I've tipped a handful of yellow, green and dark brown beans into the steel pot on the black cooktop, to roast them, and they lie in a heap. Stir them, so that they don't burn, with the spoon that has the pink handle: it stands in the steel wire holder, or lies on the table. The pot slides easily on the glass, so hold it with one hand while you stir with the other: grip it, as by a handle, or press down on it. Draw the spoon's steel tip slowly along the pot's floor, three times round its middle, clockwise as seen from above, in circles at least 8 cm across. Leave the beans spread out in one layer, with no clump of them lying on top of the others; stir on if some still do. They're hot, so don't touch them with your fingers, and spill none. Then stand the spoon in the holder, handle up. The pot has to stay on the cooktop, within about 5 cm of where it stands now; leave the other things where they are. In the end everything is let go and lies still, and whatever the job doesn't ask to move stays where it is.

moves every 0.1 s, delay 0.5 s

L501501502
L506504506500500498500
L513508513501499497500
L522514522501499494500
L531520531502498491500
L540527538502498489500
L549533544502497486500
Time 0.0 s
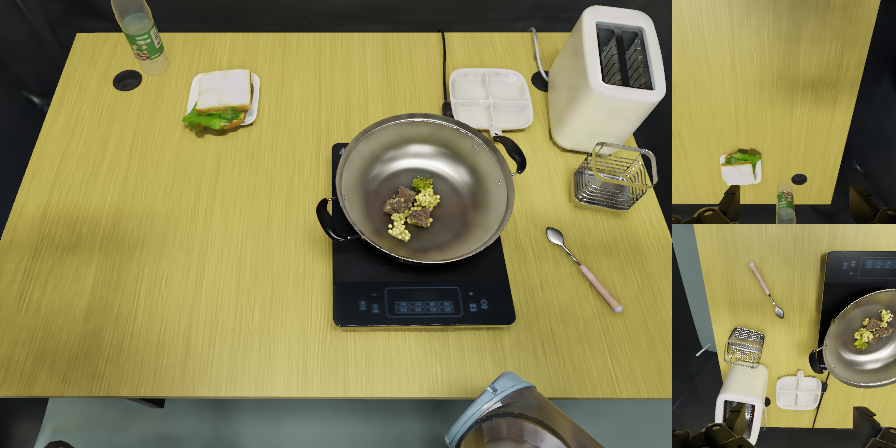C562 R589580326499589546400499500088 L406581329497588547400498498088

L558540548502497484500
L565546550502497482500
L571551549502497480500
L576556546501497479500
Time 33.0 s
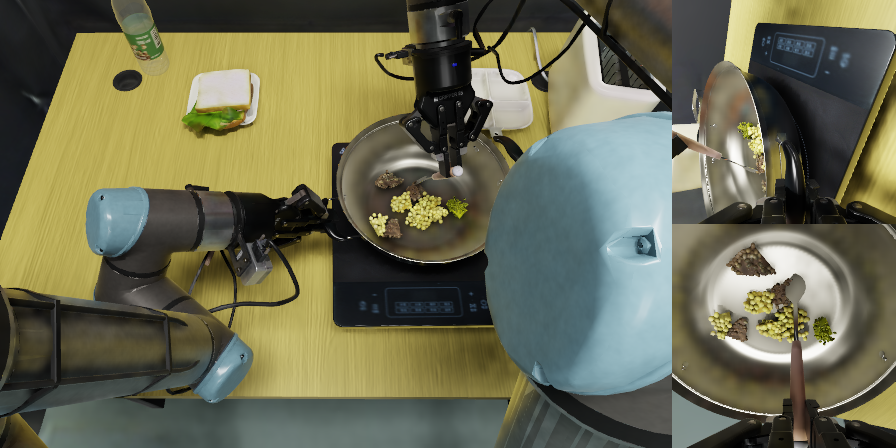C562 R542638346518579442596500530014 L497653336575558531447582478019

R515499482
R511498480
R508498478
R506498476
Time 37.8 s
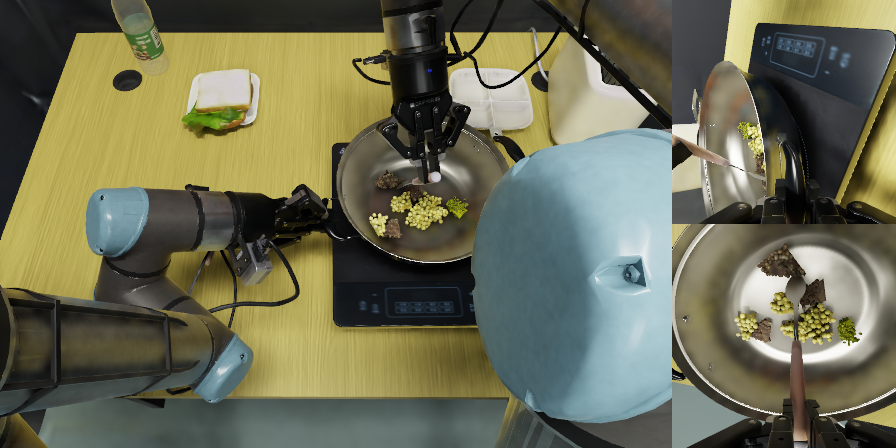C562 R534638345518579442596500530014 L497653336575558531447582478019

R523498496
R522498492
R520498488
R520498486
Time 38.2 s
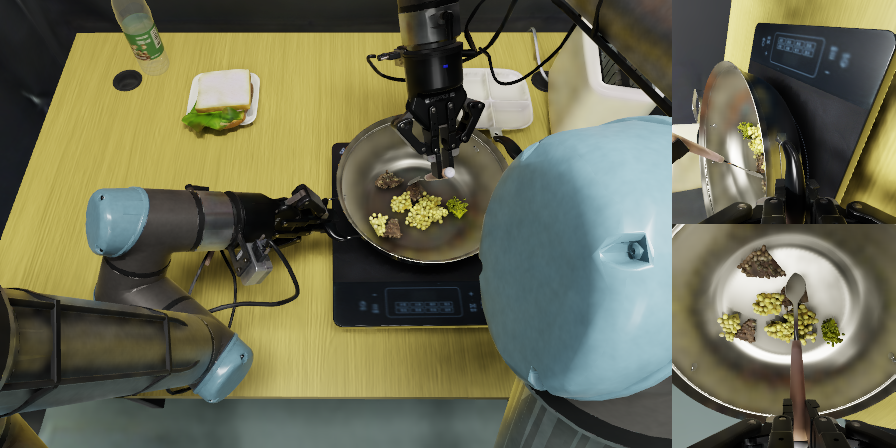C562 R539638346518579442596500530014 L497653336575558531447582478019

R519498484
R519499484
R515499482
R511499480
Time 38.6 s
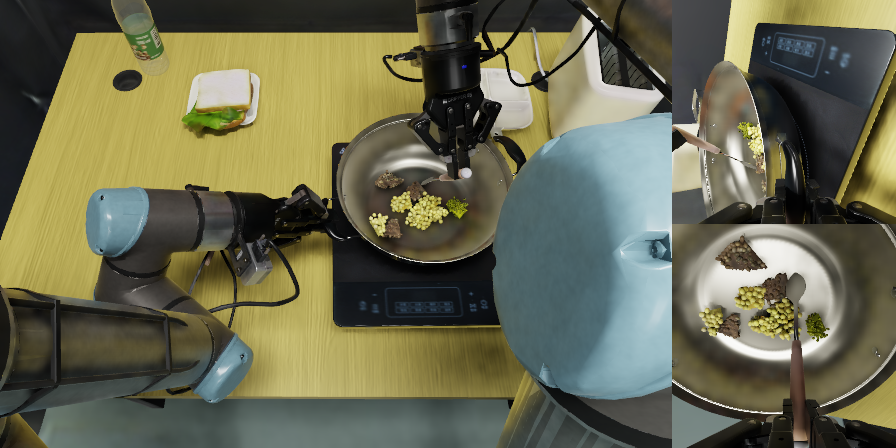C562 R545638345518579442596500530014 L497653336575558531447582478019

R508499478
R506498477
R505498476
R504498476
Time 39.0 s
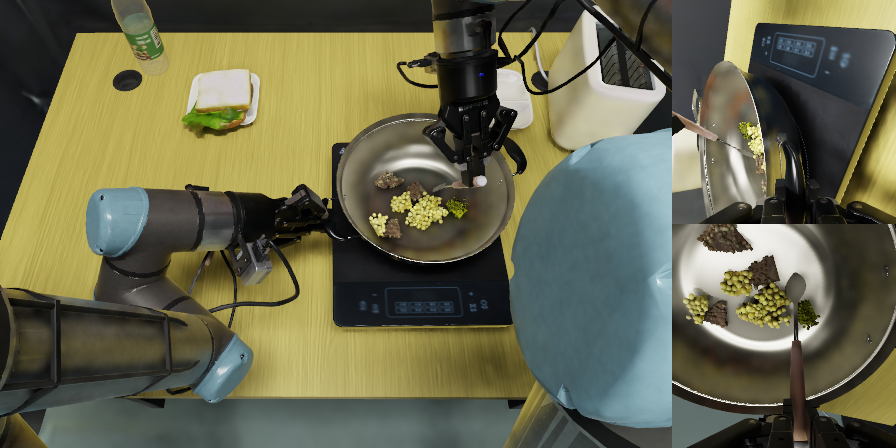C562 R549638341518579442596500530014 L497653336575558531447582478019

R500499476
R496499477
R492499477
R489499478
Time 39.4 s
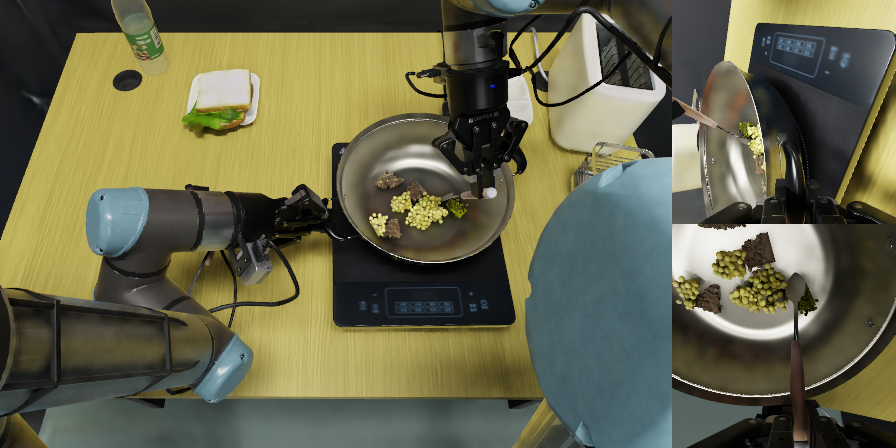C562 R552638336518579442596500530014 L497653336575558531447582478019

R488499478
R487499478
R485499481
R482499484
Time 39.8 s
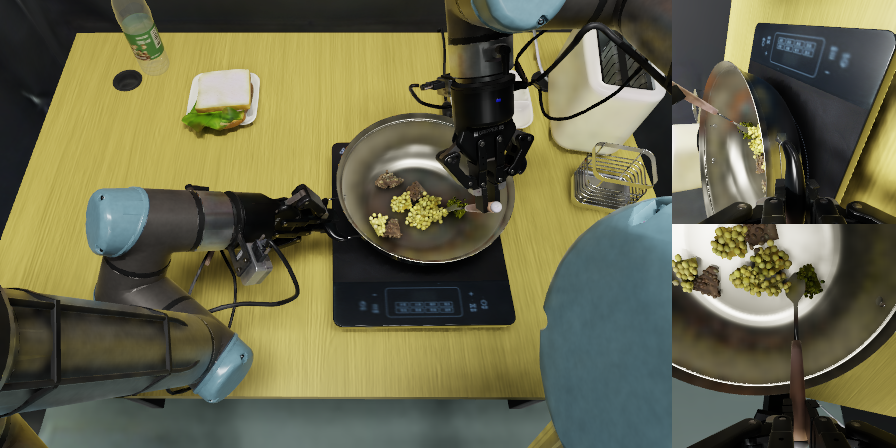C562 R552638330518579442595500530014 L497653336575558531447582478019

R479499487
R477499489
R476498490
R476498491
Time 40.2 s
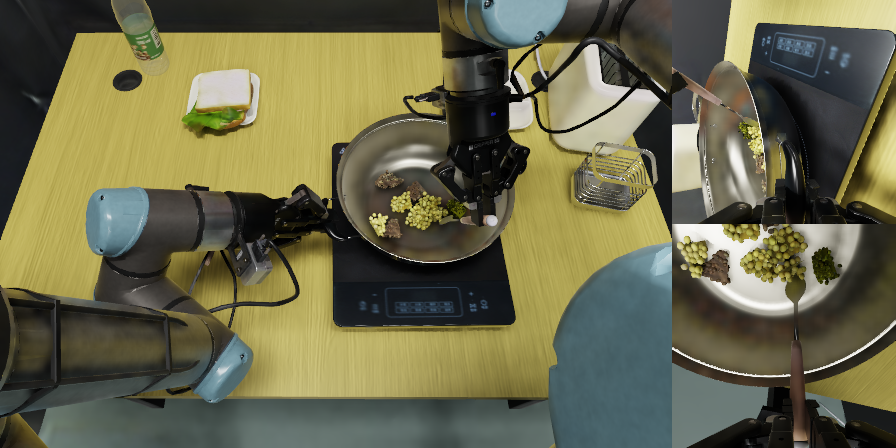C562 R549638326518579442595500530014 L497653336575558531447582478019

R476498495
R476499499
R476499503
R476499506
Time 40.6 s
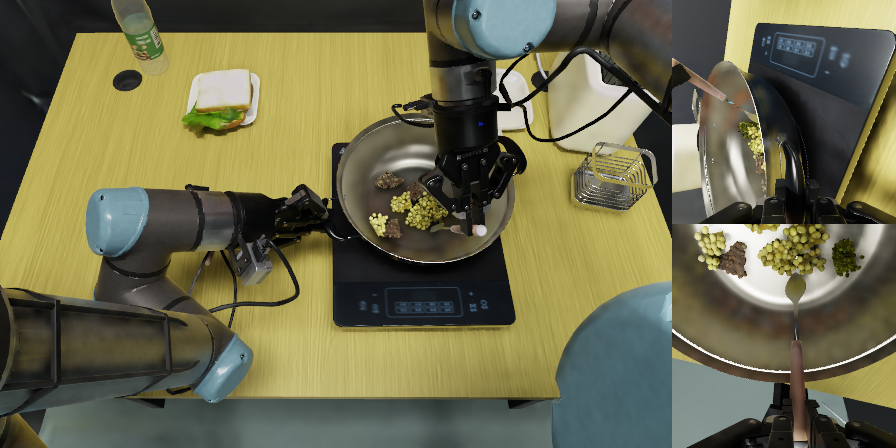C562 R544638322518579442595500530014 L497653336575558531447582478019

R476499507
R476499508
R479499511
R481499515
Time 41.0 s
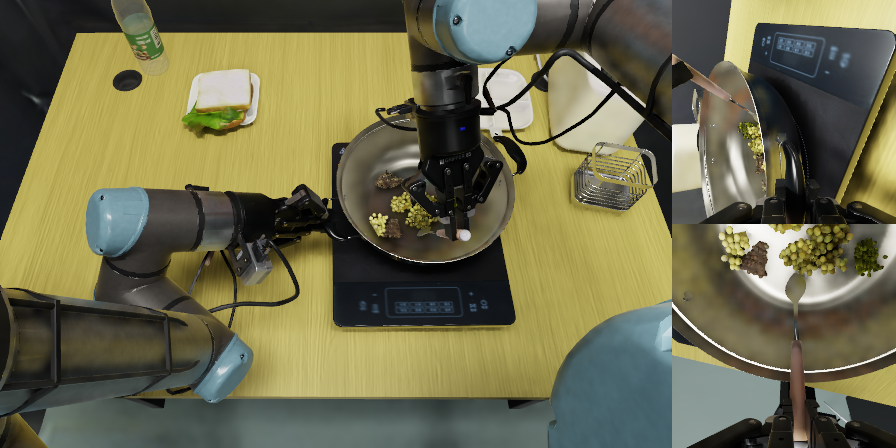C562 R539638321518579442595500530014 L497653336575558531447582478019

R483499518
R485499520
R486499521
R486499520
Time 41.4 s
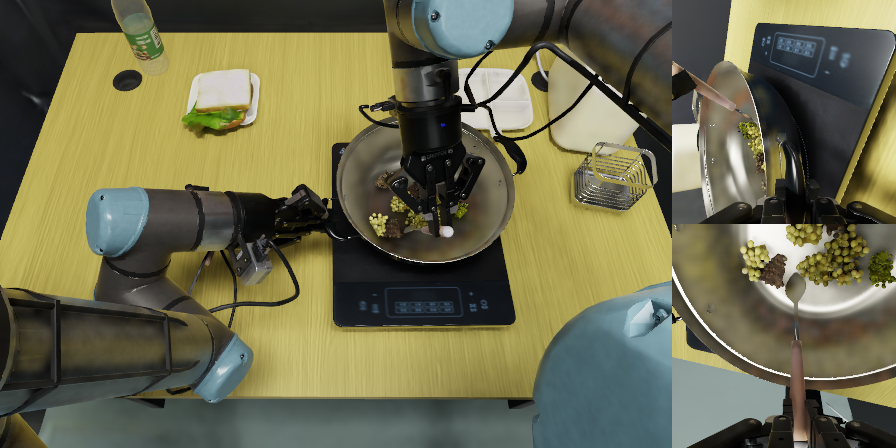C562 R533638323518579442595500530014 L497653336575558531447582478019

R490499521
R494499522
R498499523
R501499524
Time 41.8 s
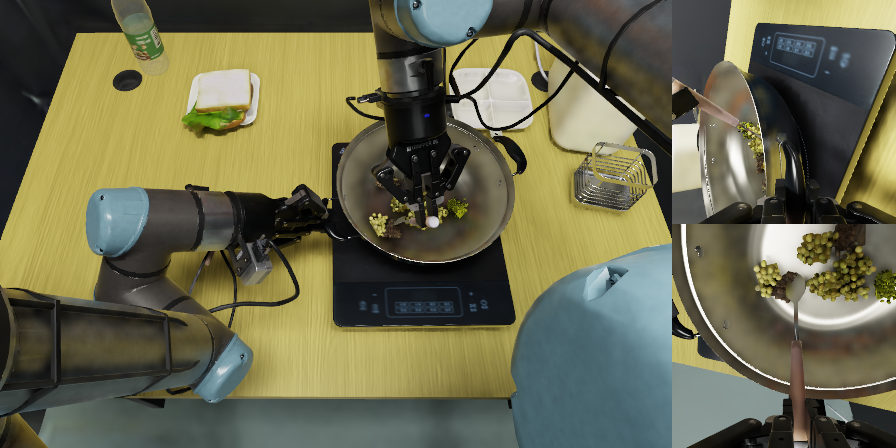C562 R530638327518579442595500530014 L497653336575558531447582478019

R503499525
R504499524
R508499522
R511499520
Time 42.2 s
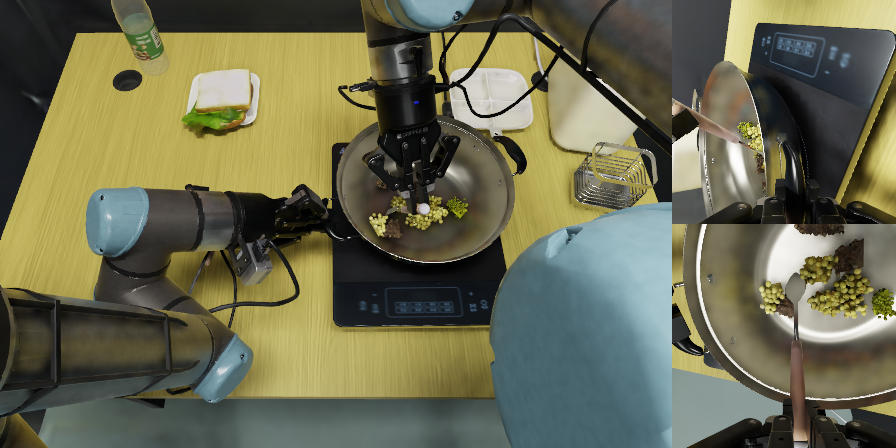C562 R528638332518579442595500530014 L497653336575558531447582478019

R514499518
R517499517
R518499517
R518499516
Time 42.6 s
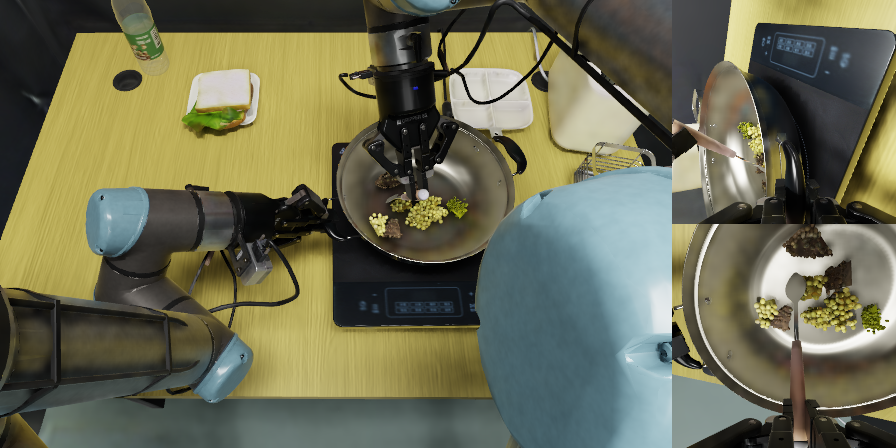C562 R528638338518579442596500530014 L497653336575558531447582478019

R520499512
R521499508
R523499505
R524499503
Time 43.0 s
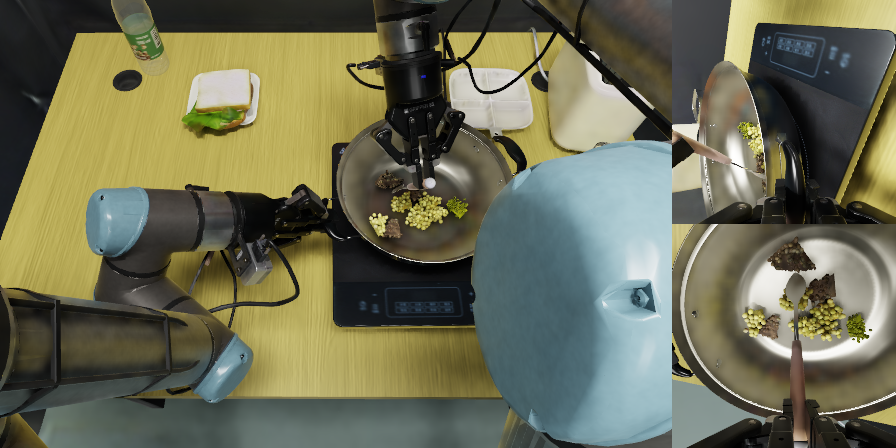C562 R532638342518579442596500530014 L497653336575558531447582478019

R524499501
R524498500
R518492500
R512486500
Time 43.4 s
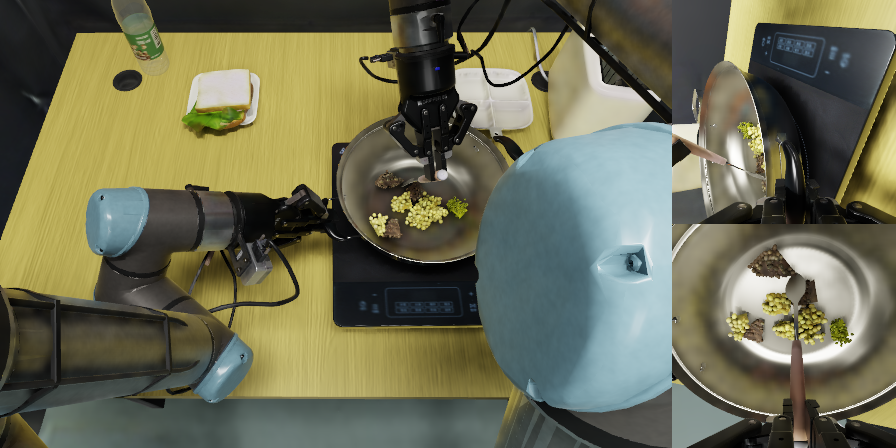C562 R537638345518579442596500530014 L497653336575558531447582478019

R507481500
R503477500
R501474500
R500473500
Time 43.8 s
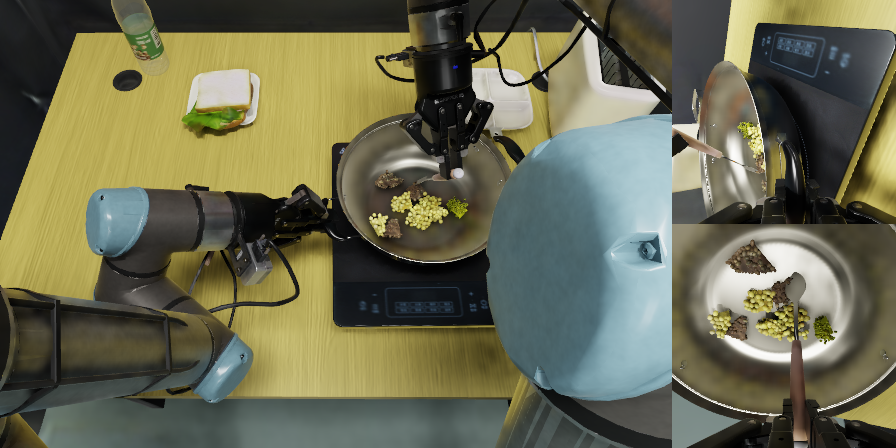C562 R543638345518579442596500530014 L497653336575558531447582478019

R500473500
R500473500
R500477500
R500476500
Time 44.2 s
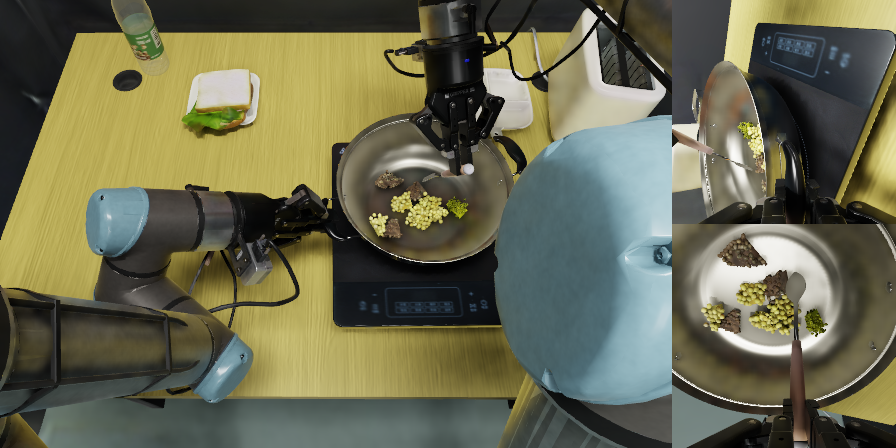C562 R544634345518579441596500530014 L497653336575558531447582478019

R500476500
R500475500
R500474500
R500473500
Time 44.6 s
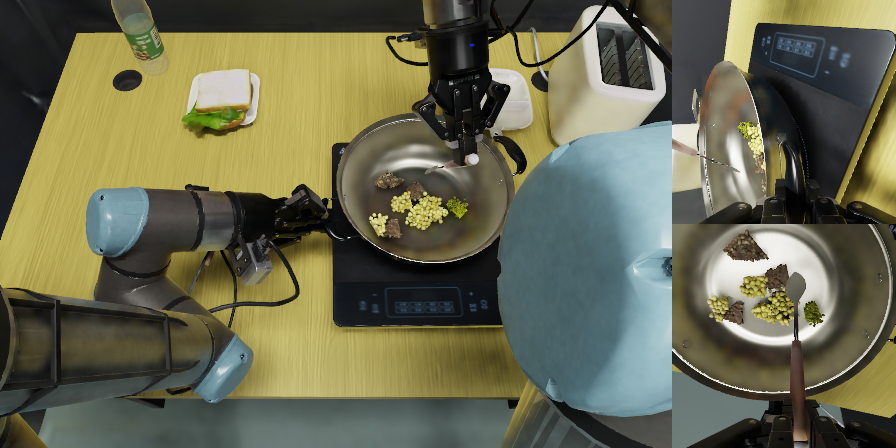C562 R544628345518579441596500530014 L497653336575558531447582478019

R500473500
R500472500
R500472500
R500476500
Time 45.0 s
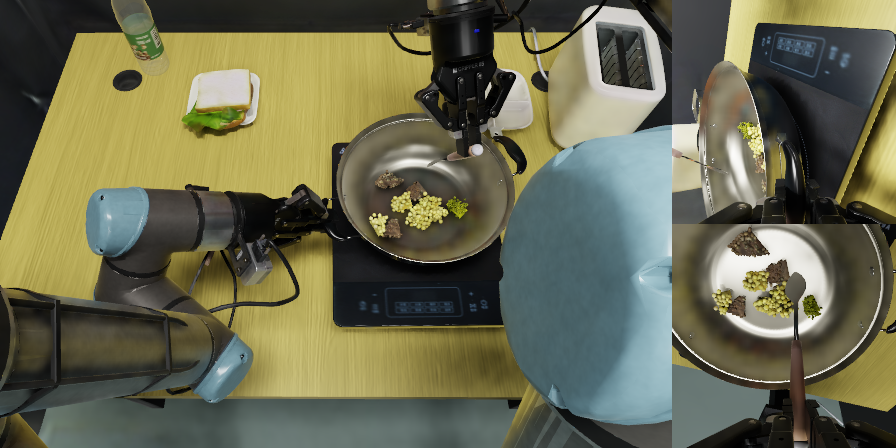C562 R544623345518579441596500530014 L497653336575558531447582478019

R500482500
R500488500
R499493499
R499495499
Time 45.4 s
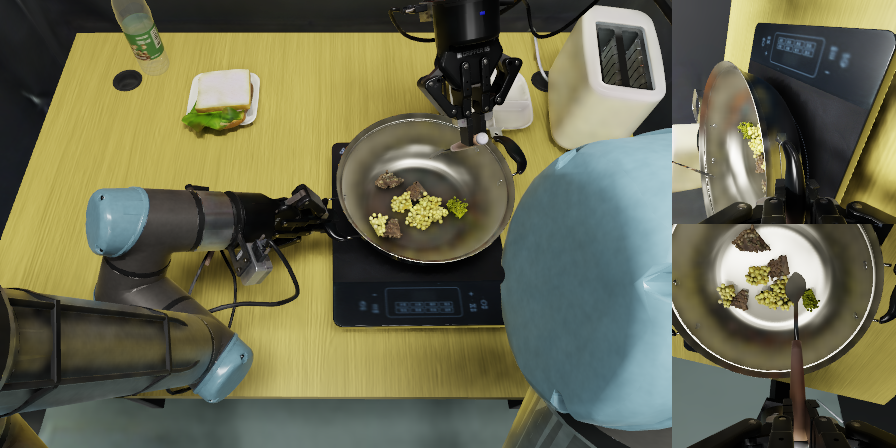C562 R544617345518579441596500530014 L497653336575558531447582478019

R499497499
hold
hold
hold
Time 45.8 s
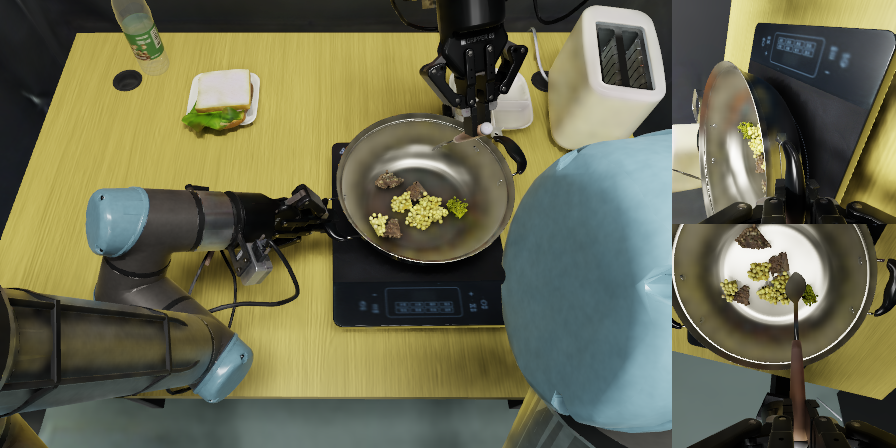C562 R544614345518579441596500530014 L497653336575558531447582478019

hold
hold
hold
R504502502500503499490
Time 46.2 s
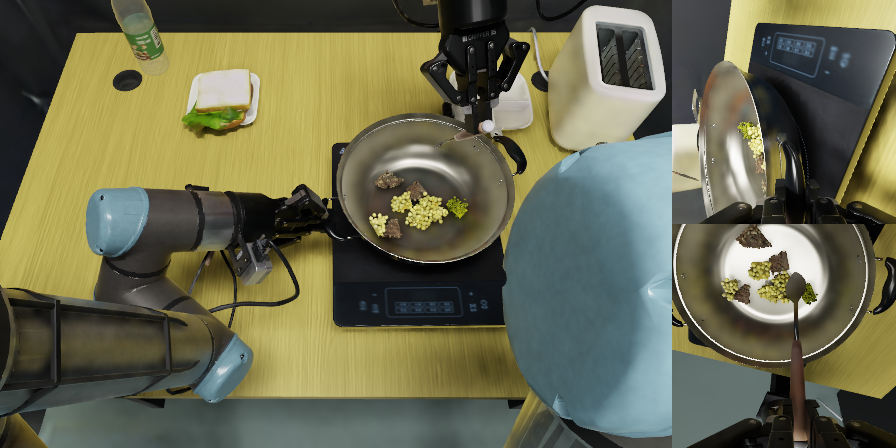C562 R544612345518579442595500530014 L497653336575558531447582478019

R515504505502513499490
R531507510505527498490
R549510516507544498490
R568511521509560497490
R583511525509573497490
R596510526509582497490
R604508525507586498490
R607505522506585499490
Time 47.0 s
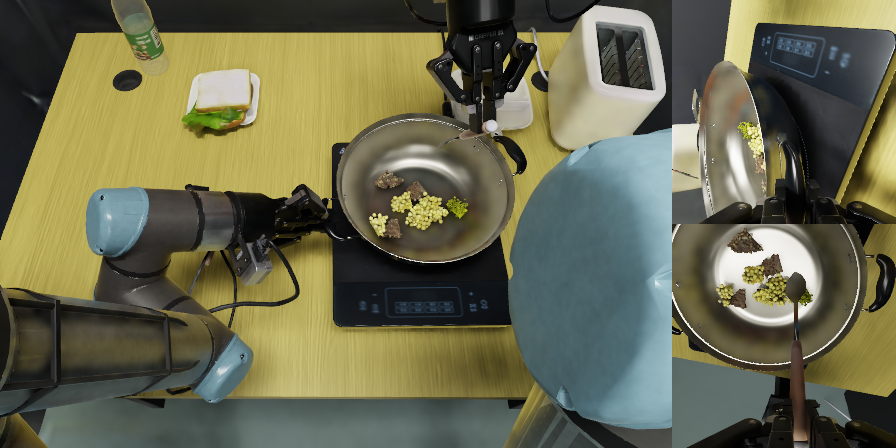C562 R548614347511581442599499516014 L497653336575558531447582478019

R602503517504578500490
R590501512502567501490
R570499507501550501490
R547499504501533501490
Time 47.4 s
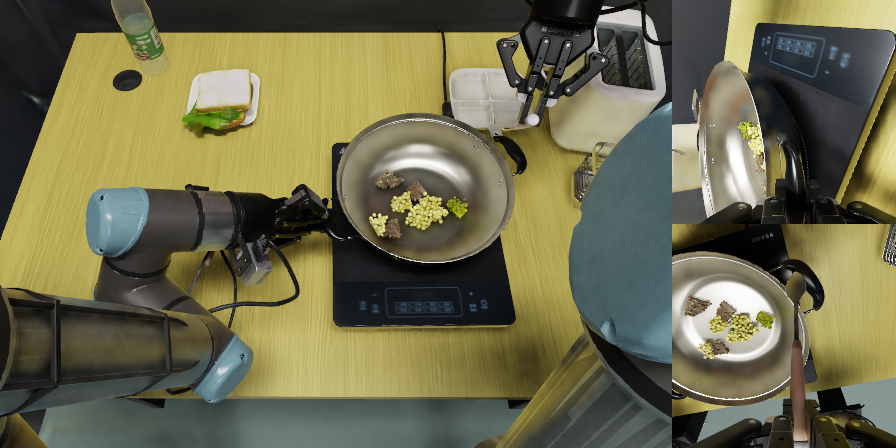C562 R565616352484585449594497465014 L497653336575558531447582478019

R528499502500519501490
R515499501500510501490
R508500500500505500490
R504500500
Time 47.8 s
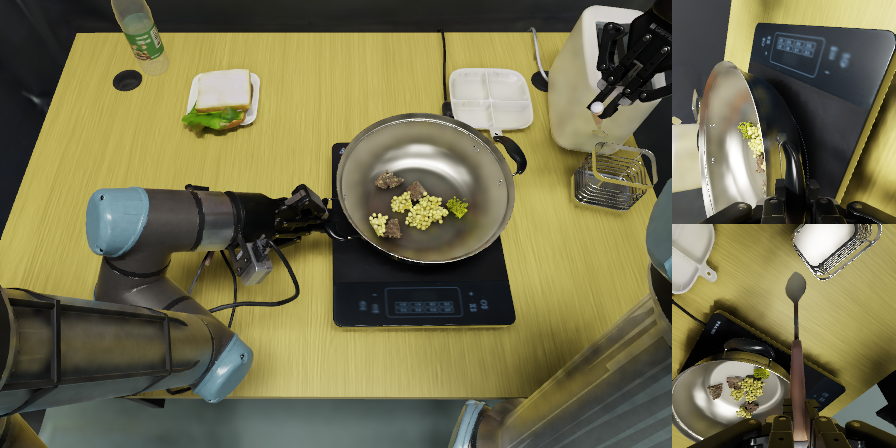C562 R589617356458586473552499415014 L497653336575558531447582478019

R502500500
hold
hold
hold
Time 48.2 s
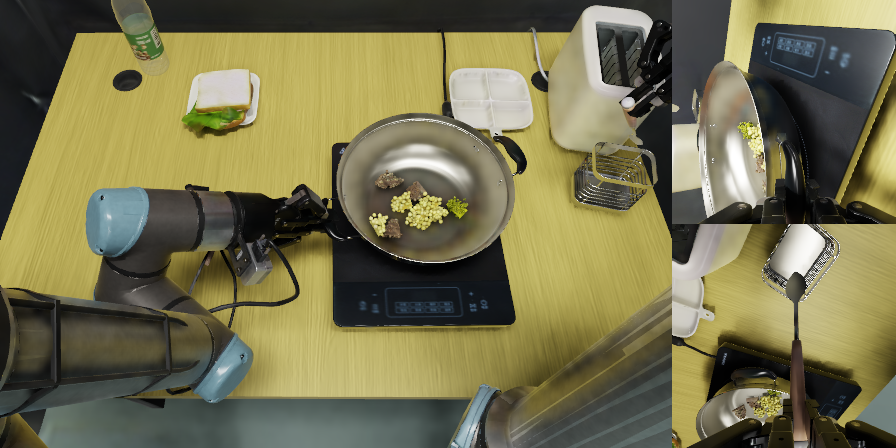C562 R598617357452586483533500405014 L497653336575558531447582478019

hold
R500506499
R501512499
R501518499
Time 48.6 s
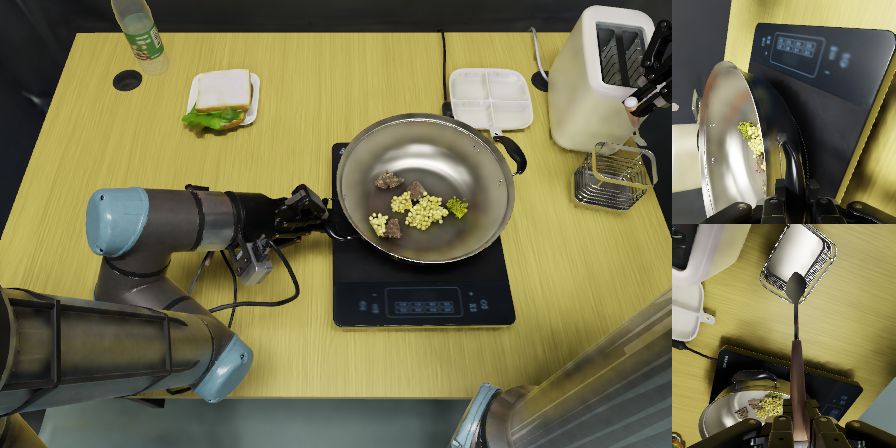C562 R599617357452586484531500405014 L497653336575558531447582478019

R502521499
R503524499500501500490
R503525499
R503526499
R503525500
R504525501
R505525501
